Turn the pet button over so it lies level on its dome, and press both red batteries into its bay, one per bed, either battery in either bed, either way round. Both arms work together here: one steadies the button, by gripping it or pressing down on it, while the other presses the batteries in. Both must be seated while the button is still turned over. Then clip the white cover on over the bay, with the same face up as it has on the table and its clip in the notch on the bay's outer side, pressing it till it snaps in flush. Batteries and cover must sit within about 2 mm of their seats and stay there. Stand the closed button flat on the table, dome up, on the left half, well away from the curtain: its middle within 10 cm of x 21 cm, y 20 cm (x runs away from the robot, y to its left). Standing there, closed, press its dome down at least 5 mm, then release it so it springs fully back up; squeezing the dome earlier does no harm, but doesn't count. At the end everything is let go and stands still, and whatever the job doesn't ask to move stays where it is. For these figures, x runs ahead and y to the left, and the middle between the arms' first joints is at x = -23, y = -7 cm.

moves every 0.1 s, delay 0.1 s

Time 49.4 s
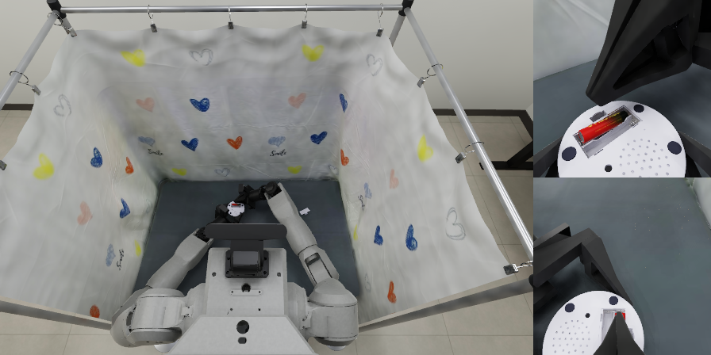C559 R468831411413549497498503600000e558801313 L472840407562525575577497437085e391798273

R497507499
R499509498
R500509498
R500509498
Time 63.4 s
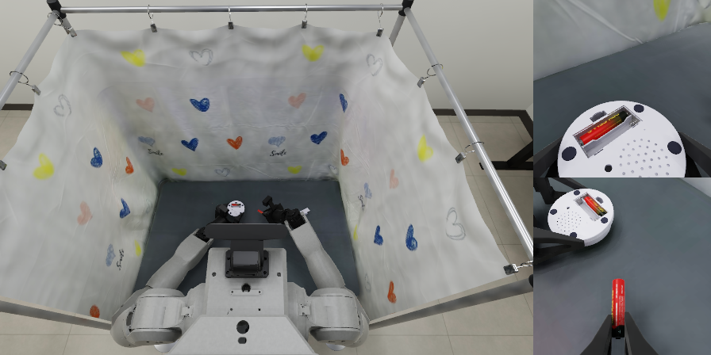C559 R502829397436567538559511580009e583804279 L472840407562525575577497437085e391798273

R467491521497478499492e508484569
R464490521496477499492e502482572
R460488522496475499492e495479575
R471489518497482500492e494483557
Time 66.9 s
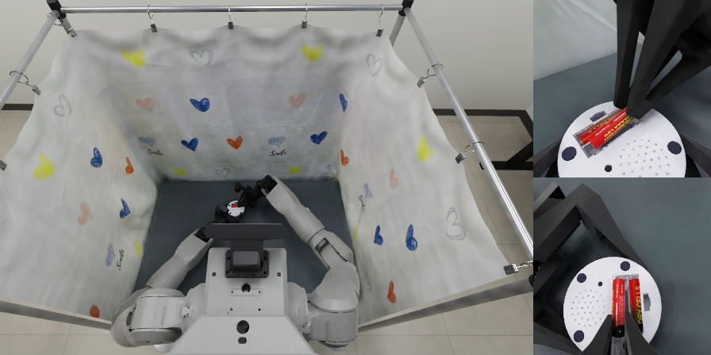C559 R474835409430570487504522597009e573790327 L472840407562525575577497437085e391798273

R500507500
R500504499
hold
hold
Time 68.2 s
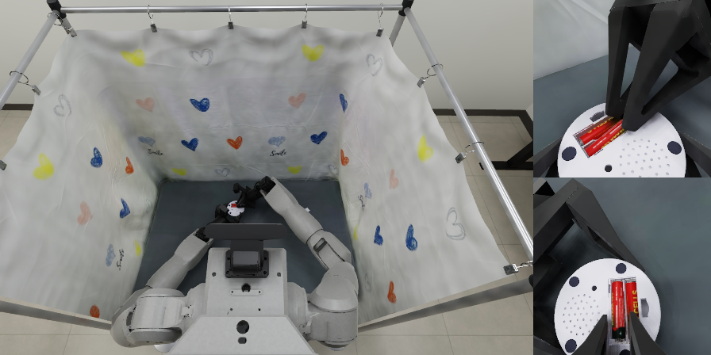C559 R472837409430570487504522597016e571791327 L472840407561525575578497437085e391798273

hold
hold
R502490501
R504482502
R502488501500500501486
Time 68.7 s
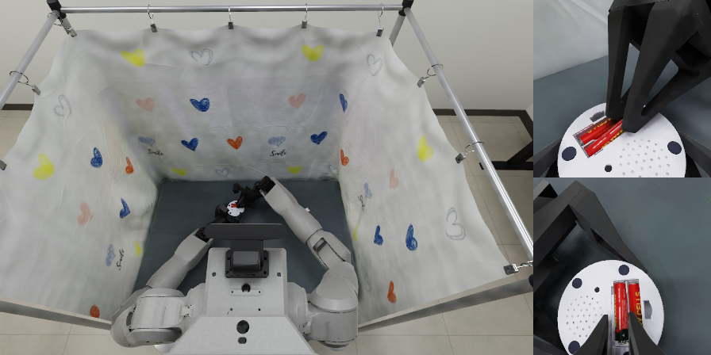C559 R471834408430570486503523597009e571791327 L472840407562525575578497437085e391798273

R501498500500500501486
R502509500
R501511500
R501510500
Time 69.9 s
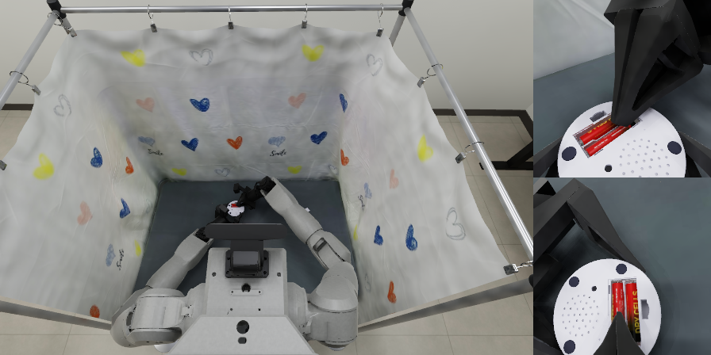C559 R472837409429569486503523597000e571791327 L472840407562525575578497437085e391798273

R502506499
R502506499
R501505498
R501505499
R502504499
R501504499
R501504499
R501504499
R501504499
R501504499
R502504499
R501503499
R501504499
R502490501
R502475503
R511468504501502500540
R520462506503504502540
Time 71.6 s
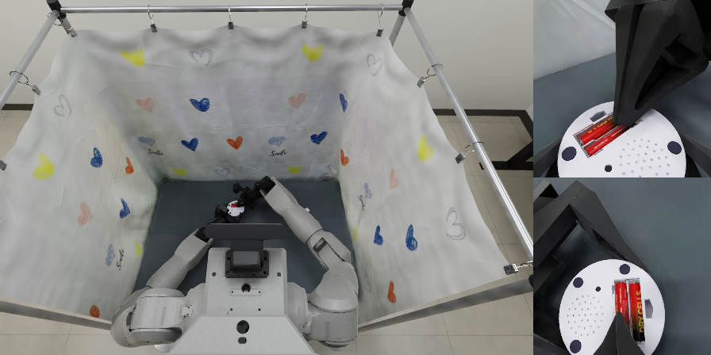C559 R473832408430571487505523597019e575791324 L472840407562525575578497437085e391798273

R531476504504511502540
R537491500505516502538
R535503489504517503525
R532506483503517503512
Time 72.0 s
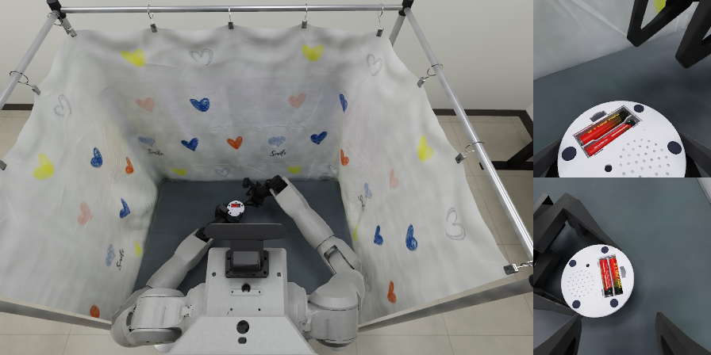C559 R488830410429570509527515595065e582795313 L472840407562525575578497437085e391798273

R532502486504518504500
R531497489505518504500e510516446
R532497490506519504500e506515445
R532496490506520505500e501514443
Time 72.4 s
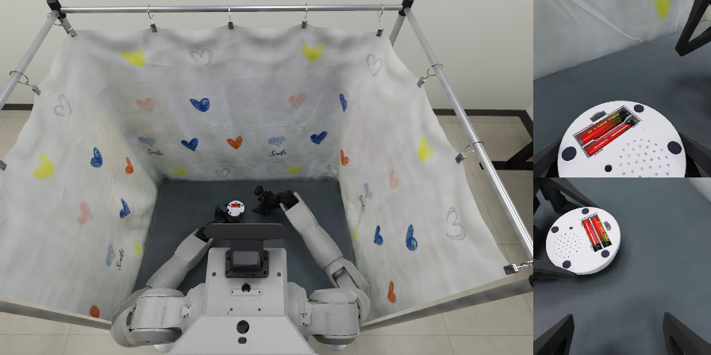C559 R500831407432566531549510587066e586800294 L472840407562525575578497437085e391798273

R534498489506520505500e499512442
R536501487506521505500e495511441
R537500488506520505500e494508443
R538498488506519505500e492506446
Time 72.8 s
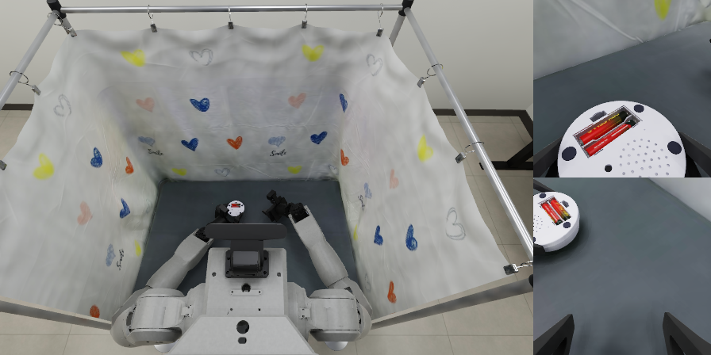C559 R514833405441562552569506572066e586803276 L472840407562525575578497437085e391798273

R526497490504513504500e494503463
R525498491503510503500
R528497493503509503500
R528492497504509503500
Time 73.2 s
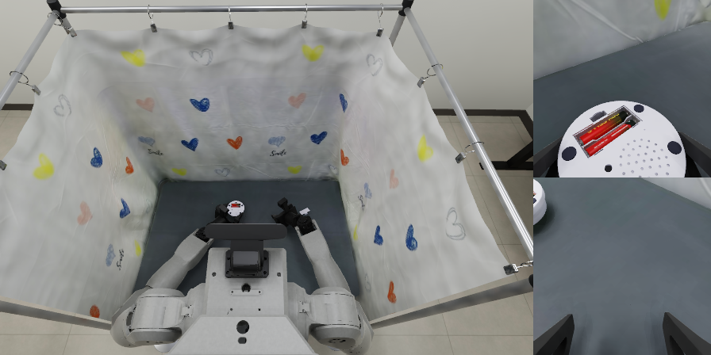C559 R524835401448559562579505562066e584804263 L472840407562525575578497437085e391798273

R530494497504508502500
R530496494503508503500
R532497493503508503500
R534497494503508503500
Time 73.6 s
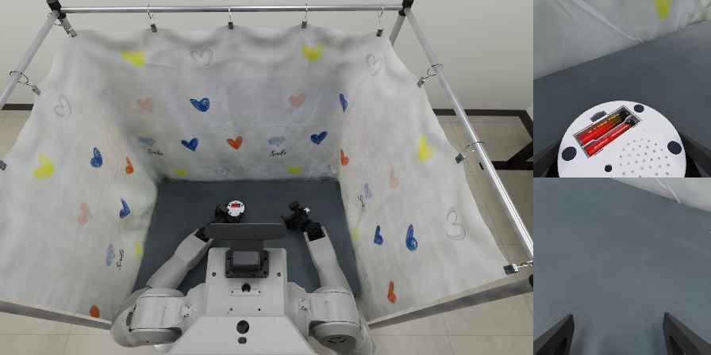C559 R539836399455556570586504551066e584803255 L472840407562525575578497437085e391798273

R534496495503507503500
R534496495504508502500
R520494498503505502500
R519495497502504502500
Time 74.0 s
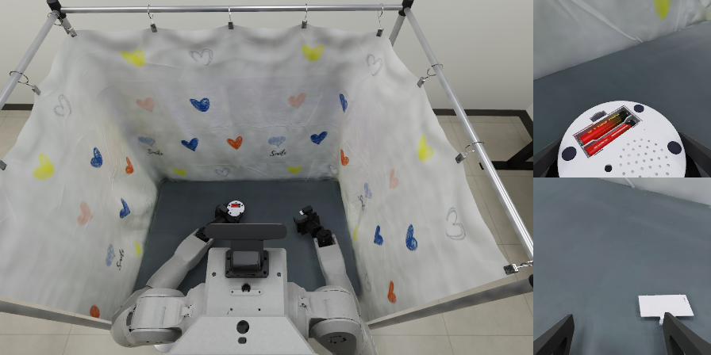C559 R553839395463554576591503542066e585802247 L472840407562525575578497437085e391798273

R522495498503505502500
R526495499503506502500
R522496499502505502500
R513496500502503502500
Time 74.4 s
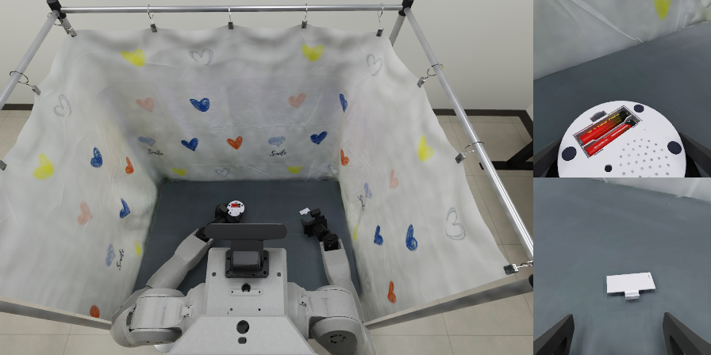C559 R561839394468552579593503536066e584801243 L472840407562525575578497437085e391798273

R503496507502501502500
R497496511
R496495513
R495492514503500501500
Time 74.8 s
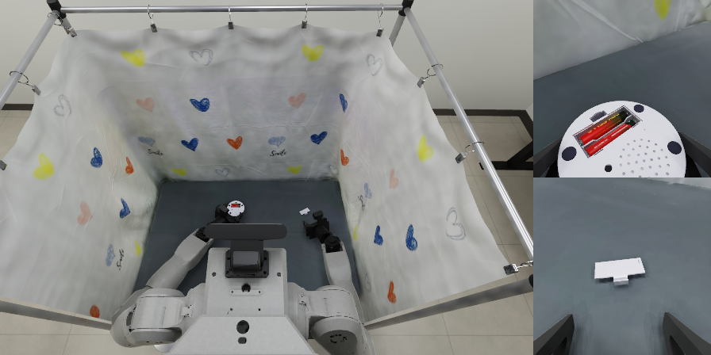C559 R562842394468552579594504535066e584801243 L472840407562525575578497437085e391798273

R496492514503500501500
R497493513
R497493513
R497492512
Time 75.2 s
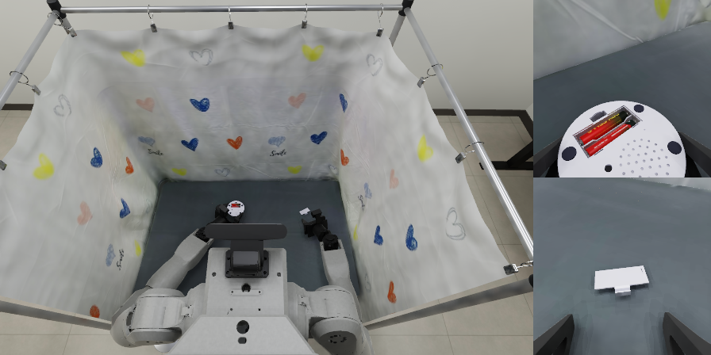C559 R561843397468552579594504535066e583802245 L472840407562525575578497437085e391798273

R498491510
R499491507
R500490506
R500490506
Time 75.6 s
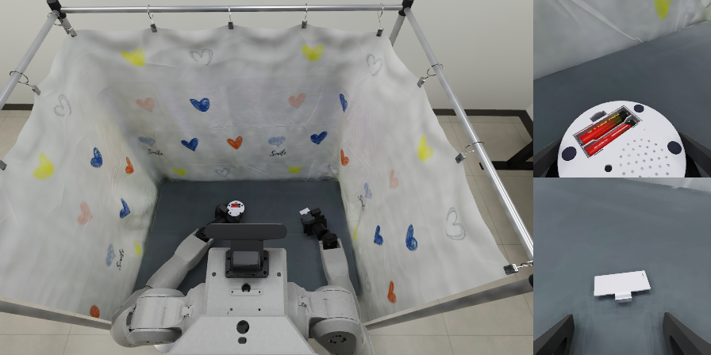C559 R560843398468551580594504535066e582802247 L472840407562525575578497437085e391798273

R499491506
R500491506
R500492505
R499494503
R499497501
R499498501
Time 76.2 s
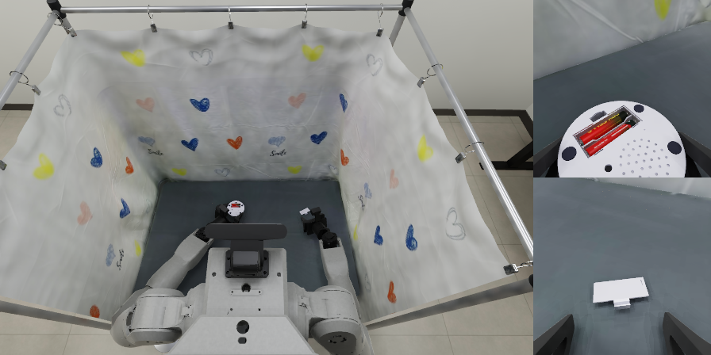C559 R560841399468551580594504535066e582803248 L472840407562525575578497437085e391798273

hold
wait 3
R496508511
R493514521
R493514521500501500500
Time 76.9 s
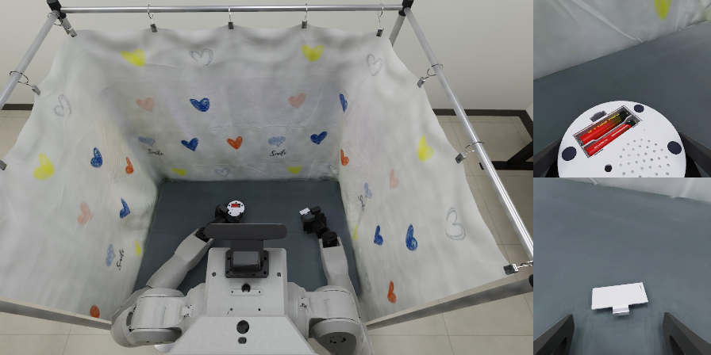C559 R558844404468550580594505535066e581804251 L472840407562525575578497437085e391798273

R495508515
R497506510
R499507505
R501505501
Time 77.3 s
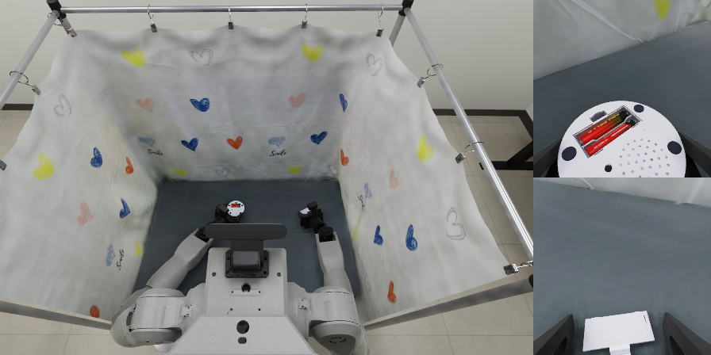C559 R557845407468549581594505534066e579805256 L472840407562525575578497437085e391798273

R501503499500500499479
R501503499500500499479
R501503499499500499489
R501503499
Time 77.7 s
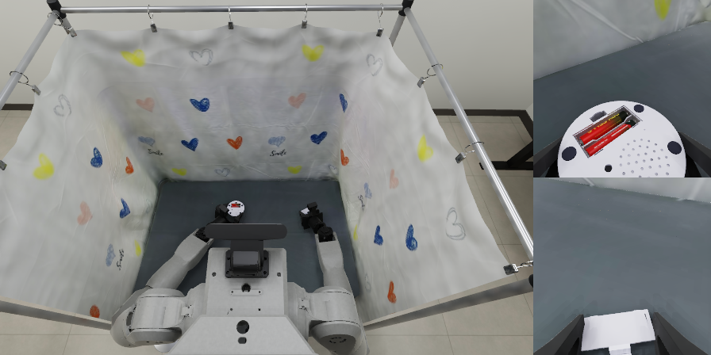C559 R557845408468549581594504534050e579805256 L472840407562525575578497437085e391798273

R501502499
R500502499
R502494498499501500506
R504485498
R502478499
R502475500
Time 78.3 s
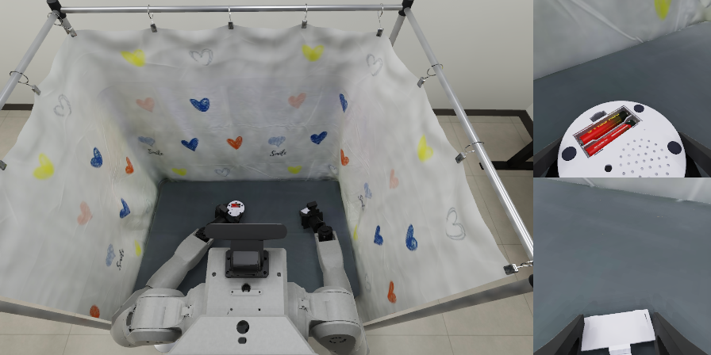C559 R557841407469550581594504534050e579805255 L472840407562525575578497437085e391798273

R501485500
R501494500
hold
hold
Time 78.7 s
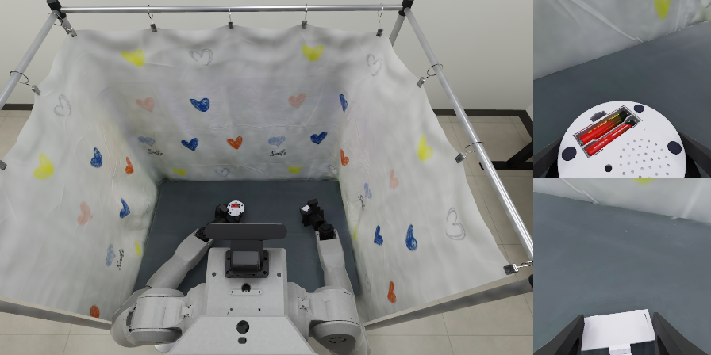C559 R557838407468550581594505534050e580805256 L472840407562525575578497437085e391798273

R499499500500499500500e501500501
R495499503501497501500e502500504
R489499507502493501500e503500510
R484498512503490502500e504501517
R478495516503487502500e504501523
R475493518504485502500e505501528
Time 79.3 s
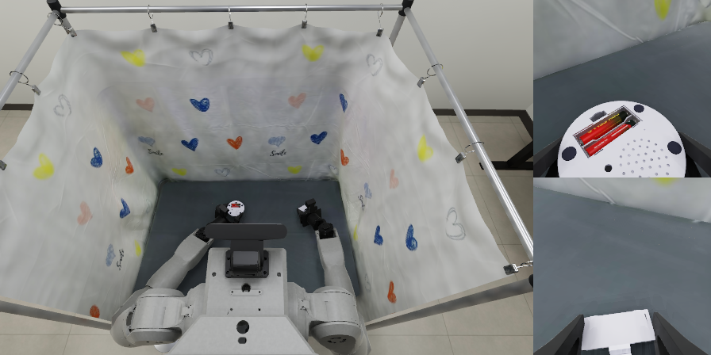C559 R550839409456547576588507546050e581805260 L472840407562525575578497437085e391798273

R474493518504483501500e506500531
R473495516504481501500e506499533
R474495514503480501500e507498535
R477495512503479500500e507496537
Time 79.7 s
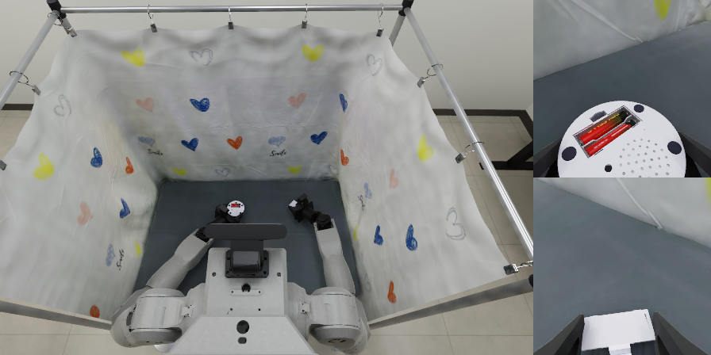C559 R536838414433543561570507572050e583804273 L472840407562525575578497437085e391798273

R481495510503478499500e508495537
R485495508502478499500e507493538
R489496505502479498500e507492537
R493497504502479497500e507491535
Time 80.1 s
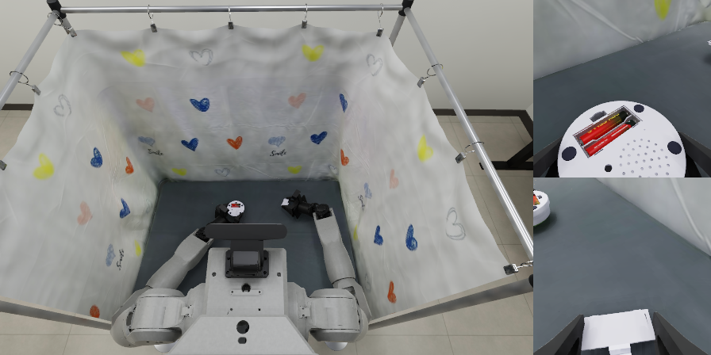C559 R530837415419542541547505588050e585803285 L472840407562525575578497437085e391798273

R498499501500480496500e507490533
R502499501500482496500e506490530
R505497501500484496500e506490527
R506498500500487496500e505491523
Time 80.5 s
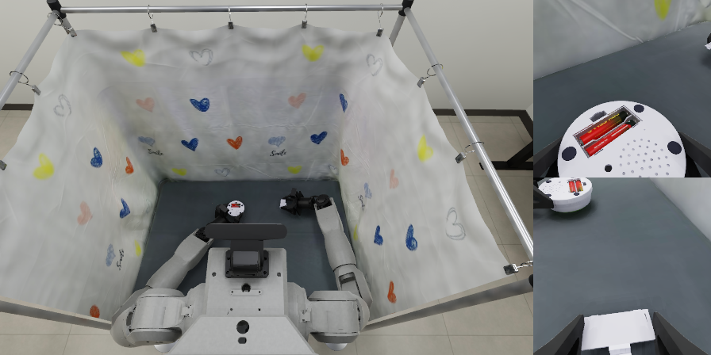C559 R529838413413547515519505598050e588799297 L472840407562525575578497437085e391798273

R507498500500489497500e504492519
R506499500500492498500e503494514
R505500501500495498500e502496509
R502499501e501498505
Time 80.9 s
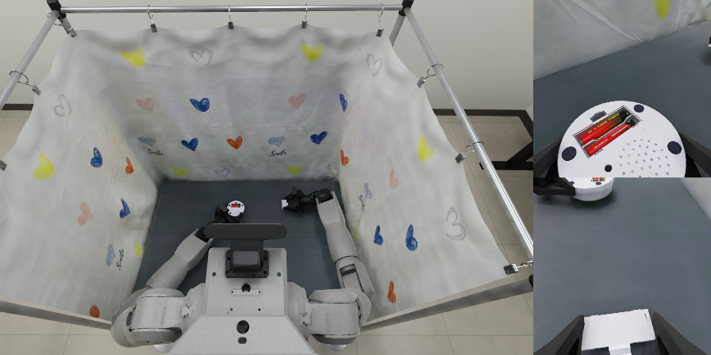C559 R531838412413549507510505599050e589797301 L472840407562525575578497437085e391798273

hold
hold
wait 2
R500514500
R500527500
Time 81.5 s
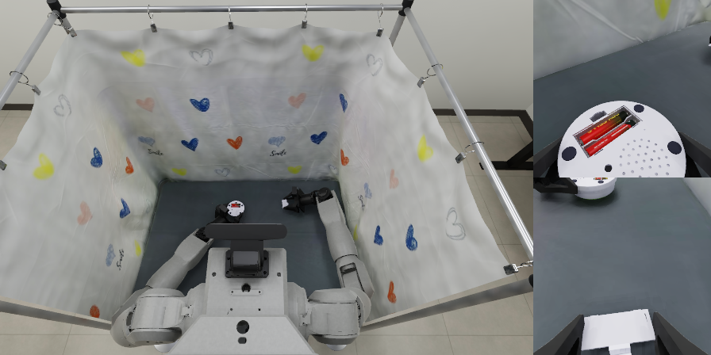C559 R531839413413549506509504600050e588797302 L472840407562525575578497437085e391798273

R500525500
R497514500
R496505500
R497502501
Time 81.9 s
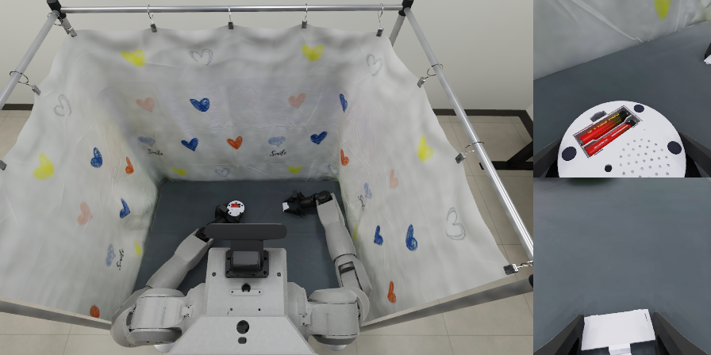C559 R532845412413550506509504600050e587797303 L472840407562525575578497437085e391798273

R498502500499500499518
R498502500499500499518
R499502499500500500512
hold
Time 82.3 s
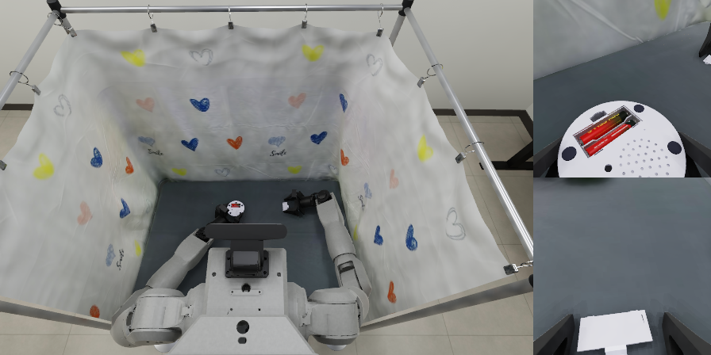C559 R531845413414550506509504599066e587797304 L472840407562525575578497437085e391798273

hold
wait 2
R501486500
R503474498
R501479497500508500478
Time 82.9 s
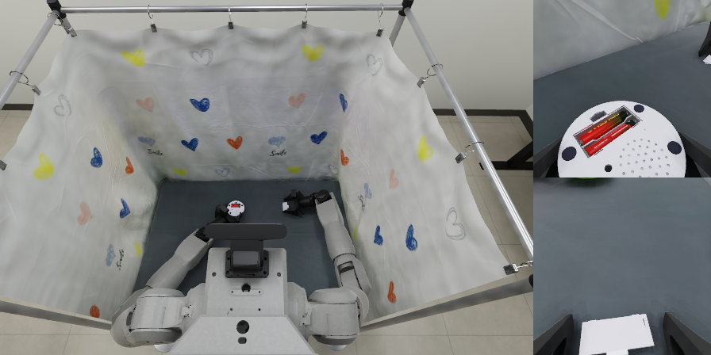C559 R530842412413550505509505600066e587798301 L472840407562525575578497437085e391798273

R502491497501516499478
R500502490500519499488
R496506483499518499500
R497504486500519499500
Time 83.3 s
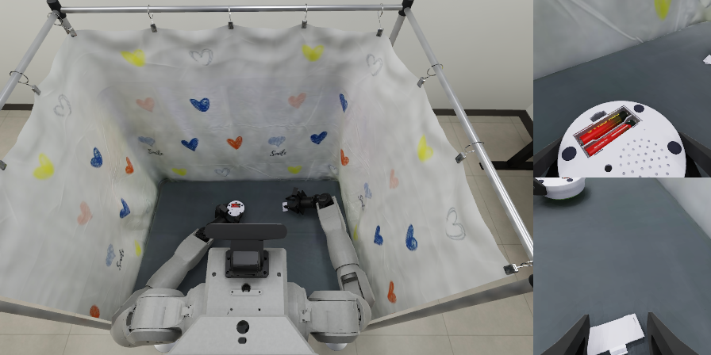C559 R532839412420551531538503592043e587801288 L472840407562525575578497437085e391798273

R495499489501519499500
R497499489501518499500
R496499489501518500500
R496500489500519500500
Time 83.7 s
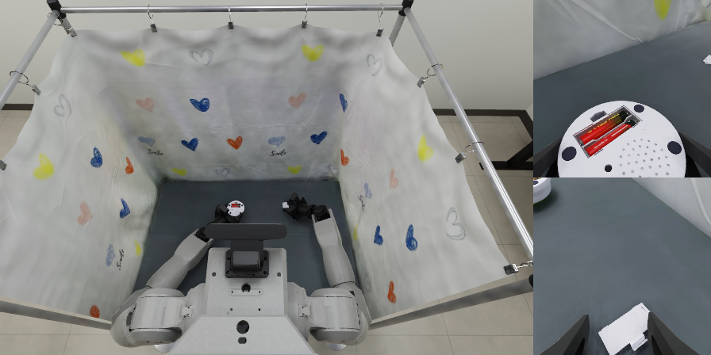C559 R532838410431552551559500581043e581805275 L472840407562525575578497437085e391798273

R496500489500519500500
R494499489501519500500
R496499490501519500500
R495499490501519500500
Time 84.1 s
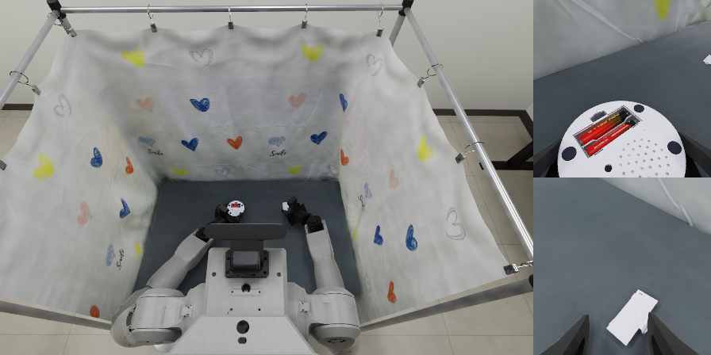C559 R532839407449552568579499561043e569808262 L472840407562525575578497437085e391798273

R496498491501519500500
R497497491501519500500
R497497491501519500500
R496498491501520501500
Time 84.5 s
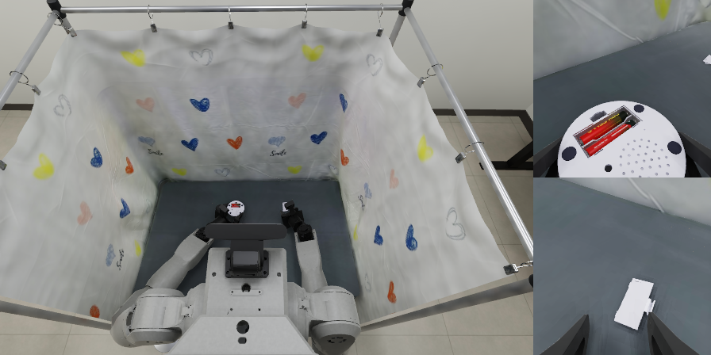C559 R532838405471551581593496536043e552809252 L472840407562525575578497437085e391798273

R493498491500520501500
R493497491500519501500
R496496492501519501500e470494488
R497496496501511501500e498498493 Le499500501
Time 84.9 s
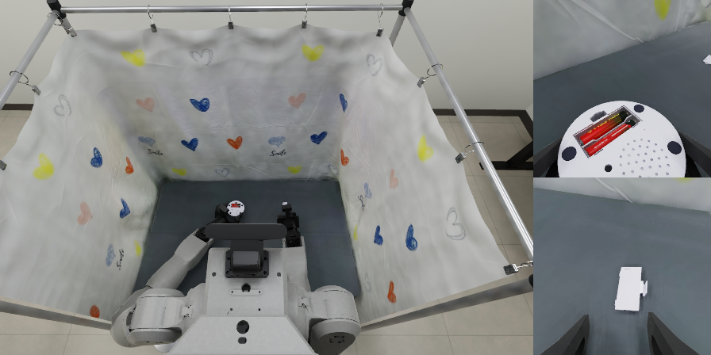C559 R532838402497551586600496506043e536807247 L472840407562525575578497437085e391798273

R497499495501510500500
R507499498501508498500e503500497 Le500500500
R501500498500504500500e513501499 Le500500500
R495499499e523503501 Le500500500
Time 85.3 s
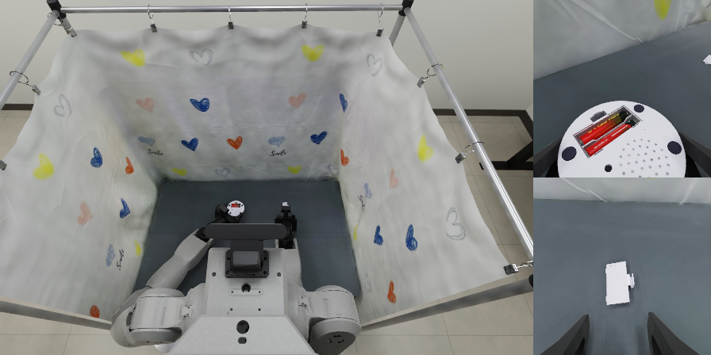C559 R528838400502551586600497499043e534806245 L472840407562525575578497437085e391798273

R508500498500509498500
R507502503501508498500
R496503507e506503509
R495503509e519505511
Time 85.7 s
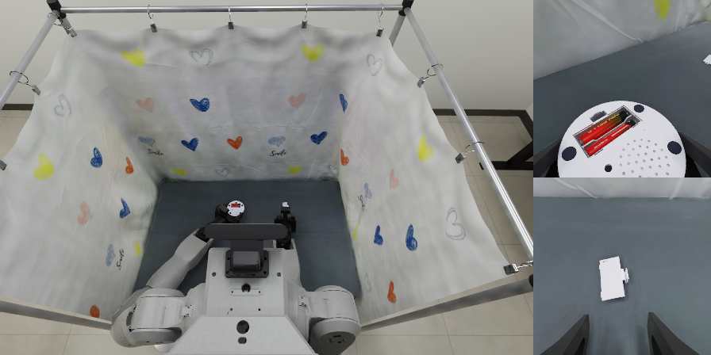C559 R529840400509551585600497491043e536807245 L472840407561525575578497437085e391798273

R508501511
R512500511
R503501509
R500501508e515503510
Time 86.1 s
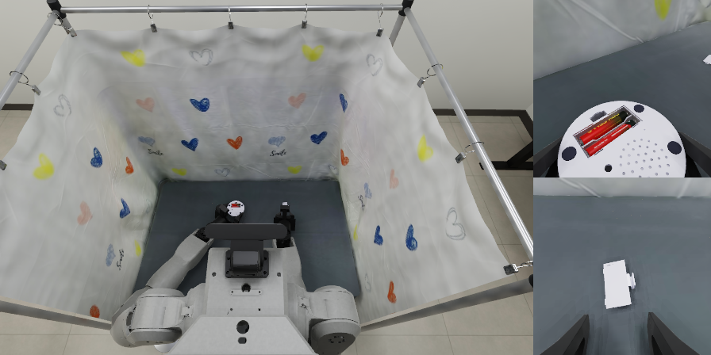C559 R532841403510551586599495491043e541808249 L472840407561525575578497437085e391798273

R500500507e517503509
R502498506
R507498503
R503499502
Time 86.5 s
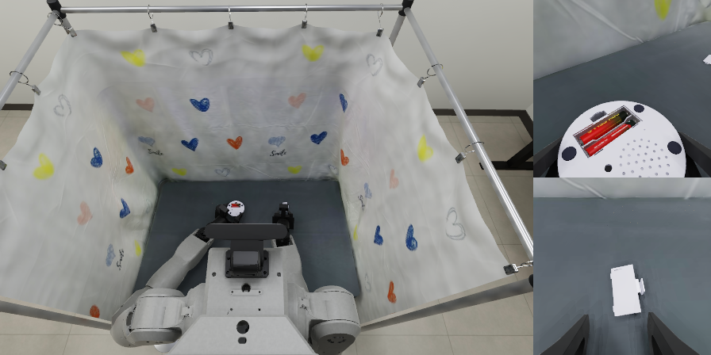C559 R531841404510550586600495492043e544809251 L472840407561525575578497437085e391798273

R501499501
hold
R505502506497495500500
R509505512494490500500
R511502511496493499500
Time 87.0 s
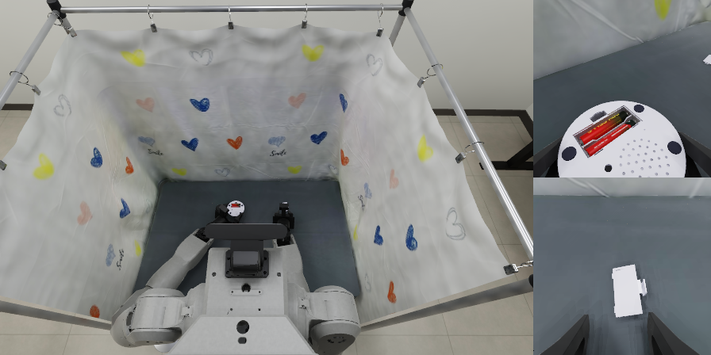C559 R530843406502554584600497499043e546809253 L472840407561525575578497437085e391798273

R511501511499497498500
R502505509
R496508508498497501500
R499507507
